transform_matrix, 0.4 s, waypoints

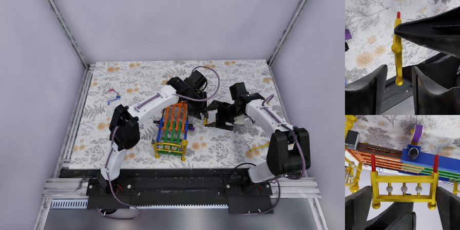R 286 -142 131, 16 49 -85, -99 4 -16, 76. L 287 -116 151, 13 -51 -85, -13 -86 49, 31. Camera -180 10 949, 51 2 -86, 0 -100 -2
right matrix: 0.048 -0.986 0.159 0.286 -0.868 0.037 0.495 -0.142 -0.494 -0.162 -0.854 0.131; gripper: 0.076
left matrix: 0.983 -0.134 0.126 0.287 -0.052 -0.860 -0.508 -0.116 0.176 0.493 -0.852 0.151; gripper: 0.031

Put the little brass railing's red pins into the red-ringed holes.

right gripper: 0.035
left matrix: 0.986 -0.121 0.117 0.289 -0.045 -0.858 -0.511 -0.124 0.162 0.499 -0.851 0.140; gripper: 0.032
